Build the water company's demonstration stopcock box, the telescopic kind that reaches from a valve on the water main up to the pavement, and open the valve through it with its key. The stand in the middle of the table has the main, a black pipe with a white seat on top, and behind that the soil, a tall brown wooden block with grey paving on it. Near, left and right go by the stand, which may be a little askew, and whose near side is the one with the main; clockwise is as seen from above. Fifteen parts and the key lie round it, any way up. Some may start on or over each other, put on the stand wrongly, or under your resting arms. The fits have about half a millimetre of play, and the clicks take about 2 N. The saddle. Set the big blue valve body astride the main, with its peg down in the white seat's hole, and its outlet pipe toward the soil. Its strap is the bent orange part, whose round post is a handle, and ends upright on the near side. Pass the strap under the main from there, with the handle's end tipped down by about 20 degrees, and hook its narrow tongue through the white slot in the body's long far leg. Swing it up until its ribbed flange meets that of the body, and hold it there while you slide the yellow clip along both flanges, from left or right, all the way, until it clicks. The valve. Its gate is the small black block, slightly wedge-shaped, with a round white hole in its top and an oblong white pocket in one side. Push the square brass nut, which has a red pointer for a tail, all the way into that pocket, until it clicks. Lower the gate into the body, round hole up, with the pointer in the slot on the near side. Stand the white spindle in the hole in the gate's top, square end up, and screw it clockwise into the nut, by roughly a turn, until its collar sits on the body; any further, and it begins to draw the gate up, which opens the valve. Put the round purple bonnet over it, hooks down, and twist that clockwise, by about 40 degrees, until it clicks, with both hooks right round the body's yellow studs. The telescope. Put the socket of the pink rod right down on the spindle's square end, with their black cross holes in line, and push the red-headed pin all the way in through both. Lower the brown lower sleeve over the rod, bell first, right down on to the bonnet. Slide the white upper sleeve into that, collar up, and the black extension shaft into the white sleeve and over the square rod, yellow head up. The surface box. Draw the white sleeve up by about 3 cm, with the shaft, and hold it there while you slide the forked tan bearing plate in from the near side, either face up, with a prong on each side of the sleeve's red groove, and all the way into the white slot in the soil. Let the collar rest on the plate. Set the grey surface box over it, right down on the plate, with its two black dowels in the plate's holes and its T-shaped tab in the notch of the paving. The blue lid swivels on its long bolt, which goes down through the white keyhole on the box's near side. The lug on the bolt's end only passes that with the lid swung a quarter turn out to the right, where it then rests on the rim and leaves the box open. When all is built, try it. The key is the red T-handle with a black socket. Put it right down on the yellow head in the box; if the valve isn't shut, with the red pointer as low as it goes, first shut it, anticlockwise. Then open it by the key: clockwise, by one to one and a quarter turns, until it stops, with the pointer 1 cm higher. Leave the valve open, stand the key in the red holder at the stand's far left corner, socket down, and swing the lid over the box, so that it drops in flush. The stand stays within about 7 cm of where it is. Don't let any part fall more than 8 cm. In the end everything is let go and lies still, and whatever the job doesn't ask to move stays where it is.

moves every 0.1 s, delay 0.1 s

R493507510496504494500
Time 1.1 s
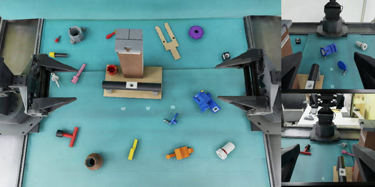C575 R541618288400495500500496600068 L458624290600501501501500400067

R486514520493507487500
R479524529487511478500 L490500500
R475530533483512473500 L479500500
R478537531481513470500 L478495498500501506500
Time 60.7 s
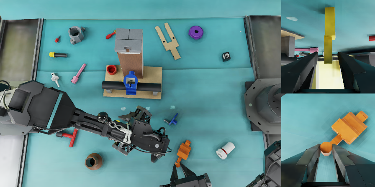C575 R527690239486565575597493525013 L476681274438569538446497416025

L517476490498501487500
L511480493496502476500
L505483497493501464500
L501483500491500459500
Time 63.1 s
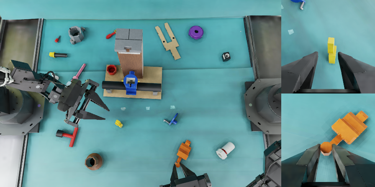C575 R527690239486565575597493525013 L469672278579548462457500410025

L507513494499507503500
L506508496499503501500
L504504498
L503504498
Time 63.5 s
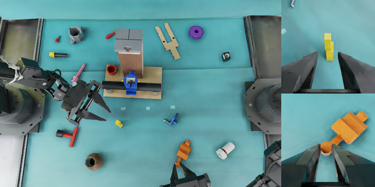C575 R527690239486565575597493525013 L469675277575550457450500413025

L503505498
L503505498
L503502498
L502501499
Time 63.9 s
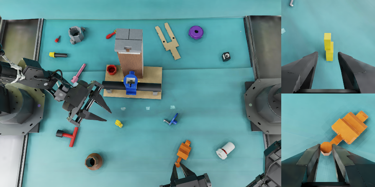C575 R527690239486565575597493525013 L470675277575550456450499414025

hold
hold
hold
hold
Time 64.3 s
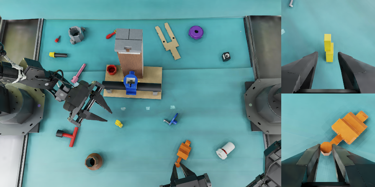C575 R527690239486565575597493525013 L470676277575549456450499414025

L505504495501502500500
L510508491
L513508490
L512508492501501500500
L511506495
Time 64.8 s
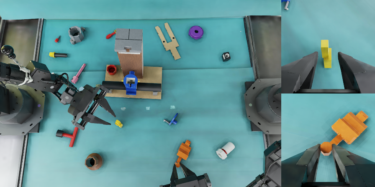C575 R527690239486565575597493525013 L474678274574550454447500415025

L509506496
L507504497
L505503497
L504502501
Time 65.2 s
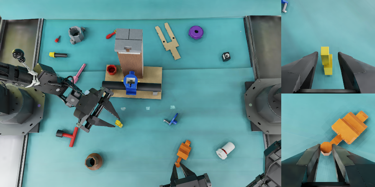C575 R527690239486565575597493525013 L477680272574550454447500415025

L502501503
L500500503
L500500502
L500500502
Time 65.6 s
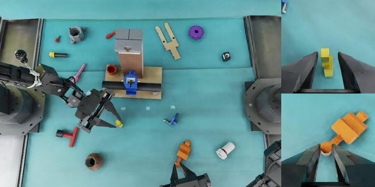C575 R527690239486565575597493525013 L477680272573550454447501415025

L500500502
L499499502
L500499502
L500499503
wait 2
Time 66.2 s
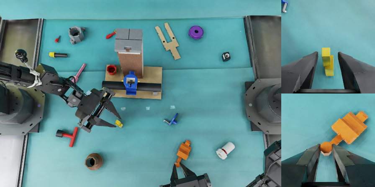C575 R527690239486565575597493525013 L477680272573550454447501415025

hold
hold
L500499499499499500474
L500499500499499500474
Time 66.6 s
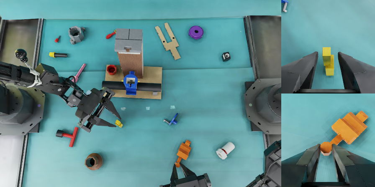C575 R527690239486565575597493525013 L477680273574550454447501415019

L500499500500500500487
L499500499500500500492
L500500499500500500492
L500501500500500500492
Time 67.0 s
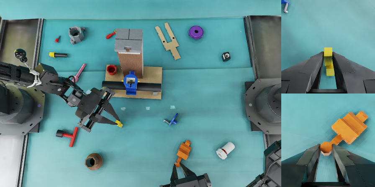C575 R527690239486565575597493525013 L478680273574550455448500415009

hold
hold
L499501499
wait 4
R498489501 L499490501502503500492
R496477503 L498479501505505499492
R479469517500494500490 L497476507516515494492
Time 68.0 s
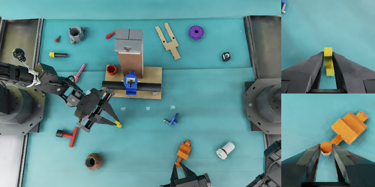C575 R527689239486565575596492525013 L477679272572551453445501416009

R463467529501489501490 L496481511525523491492
R451472544501487501490 L495487515530527490492
R447475550502486501490 L494490515531529490492
R445482550502484501490 L494491516531530490492
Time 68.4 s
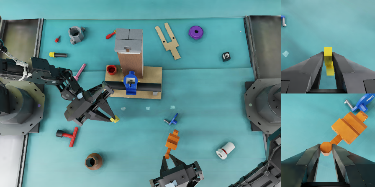C575 R515679248476564573592491538013 L474674275563558449426527439009

R445487549502483501490 L494493516531530490492
R447495548503483501490 L494494516531530490492
R448501549503484501490 L495495517531529489492
R458509542505487500490 L495496517531529489492
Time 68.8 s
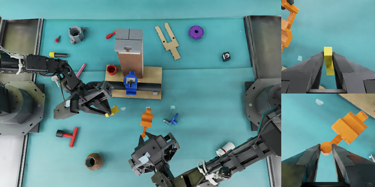C575 R496677265461563568582490556013 L470673279551570450415551486009

R468516536507490500490 L495498517531528490492
R483526527511494498490 L495499517531528490492
R493531520514496498490 L496499516531529490492
R499527520512499498490 L496501515531529490492
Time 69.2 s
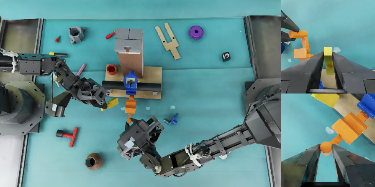C575 R486681276453557568575485564013 L466673284543582461427556538009

R501520518510501498490 L497502514531529489492
R501513515507501499490 L497503515531528489492
R501511514506501499490 L494508514531528490492
R501508511504501499490 L493510514531529490492
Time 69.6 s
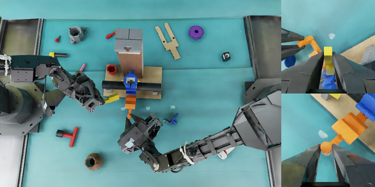C575 R486686280453549573575477563013 L464675289542588477456541580009

R502507507 L493512514531529491492
R502506505 L495515516530528491492
R502506504 L497516518529527491492
R501506504 L506514516518517494492
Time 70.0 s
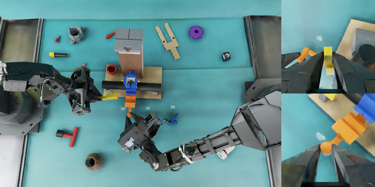C575 R486687281454548575575476562013 L461679294547588494494510599009

R501504503 L514511513508507497492
R501502503 L511508509
L509502506
L507499505
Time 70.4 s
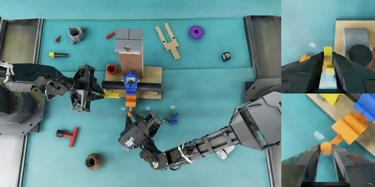C575 R486688282454548575575475561013 L462683297549587497506500600009

L506499504
L506499504
L506499504
L504499503
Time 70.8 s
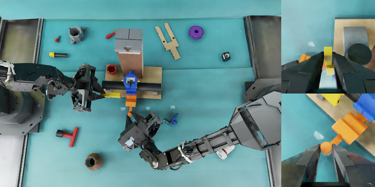C575 R486688282455548575575475561013 L463683298549587498506499600009

L502499502
hold
hold
hold
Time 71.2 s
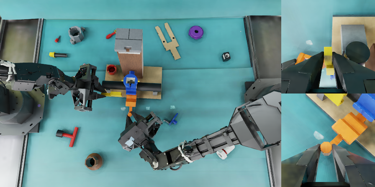C575 R486688282455548575575475561013 L464682298550587498506499600009

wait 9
R499501502
R498500504
R498499506
R499498506499499501490
R499496507
R499495506
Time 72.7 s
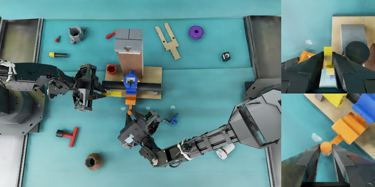C575 R486689285454548575575475562013 L464682298550587498506499600009

R498492505
R498491504
R498491504
R498491503
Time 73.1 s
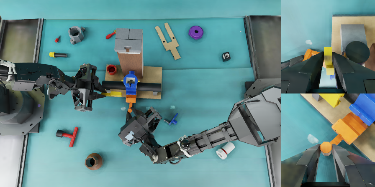C575 R486690287454548575574474562013 L464682298550587498505499600009

R498491503
R499491503
R499492505499500501490
R499492506
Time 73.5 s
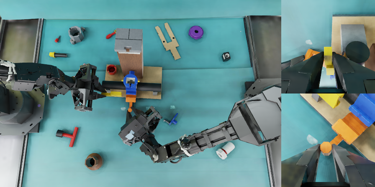C575 R486690287454548574574474562013 L464682298550587498505499600009

R500492507
R499493507
R500496506
R500496506
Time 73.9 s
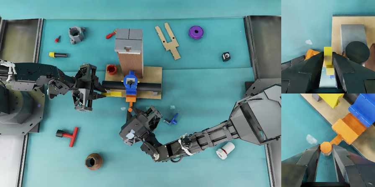C575 R486690287453549574573474563013 L464682298550587498505499600009

R500496506
R500495506
R500500500500500500490
R500500500
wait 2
R499500495
R499499491
R498499488
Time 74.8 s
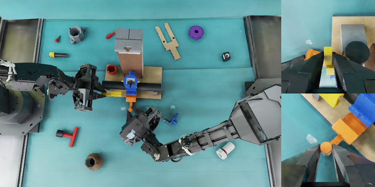C575 R486690287453549574573475563013 L464682298550587498505499600009

R498499486
R497496485
R497493486
R497492485
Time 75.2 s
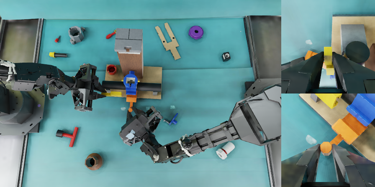C575 R487689287455549575575475562013 L464682298550587498505499600009

R497491486500499501490
R498493488
R498497491
R498498492500498500490
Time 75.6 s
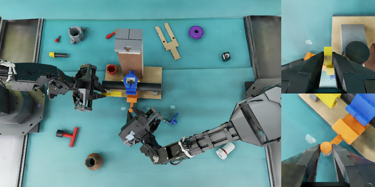C575 R487688286455548575575474561013 L464682298550587498505499600009

R498498492
R498498491
R499498491
R498498491
R498498492
R499498493
R498498496
R498498498
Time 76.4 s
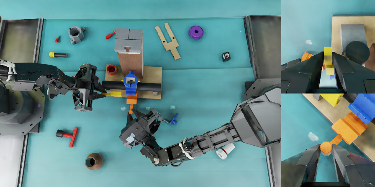C575 R487688285455549575574474562013 L464682298550587498505499600009

R498498499
hold
hold
R500499503499500501490
R500497506
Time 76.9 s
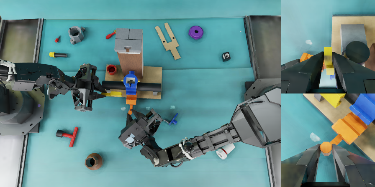C575 R486688284454549574574474562013 L464682298550587498505499600009

R500497506
R502498508
R502500510
R503502508
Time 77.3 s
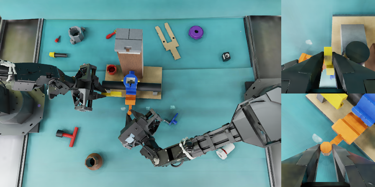C575 R486687284453549573573475564013 L464682298550587498505499600009

R503502507
R503502506
R503502506
R503502506
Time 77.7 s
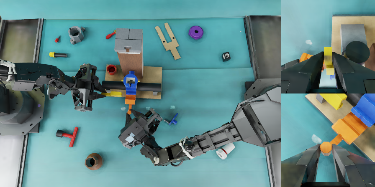C575 R486687284453549573573476563013 L464682298550587498505499600009

R503502505
R503502506
R502501505
R501500503
R501500502
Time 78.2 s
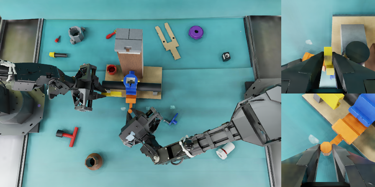C575 R486688286453549574574475563013 L464682298550587498505499600009

hold
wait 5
R501500502
R501502503
R500499503
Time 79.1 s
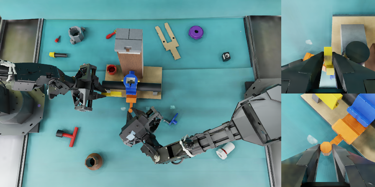C575 R487688286453549574574475563013 L464682298550587498505499600009

R499497504499501501490
R500498503
R500500505
R500501504
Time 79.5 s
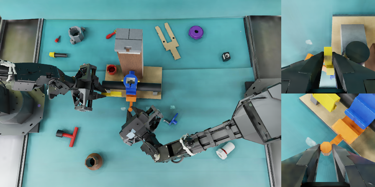C575 R486687287453549574574476563013 L464682298550587498505499600009

R500501505
R500501506
R500501506
R500502504500499499490
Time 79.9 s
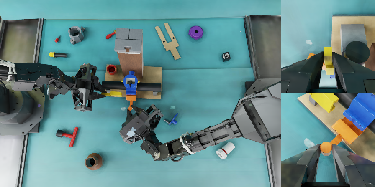C575 R486687288453549574574477563013 L464682298550587498505499600009

R500503502
R501502500
R500501500
hold
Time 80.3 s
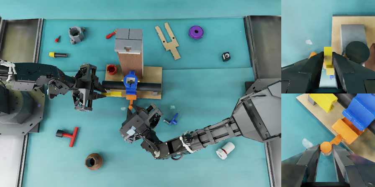C575 R487688289453549573574476563013 L464682298550587498505499600009

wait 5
R500499503
R500498505
R500498505
R499498506
R501500506
R500499506
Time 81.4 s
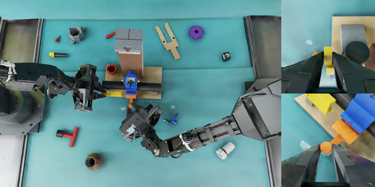C575 R486688290453550573574476563013 L464682298550587498505499600009

R500499505501501500490
R500500502
R500501501501500500490
R500502501
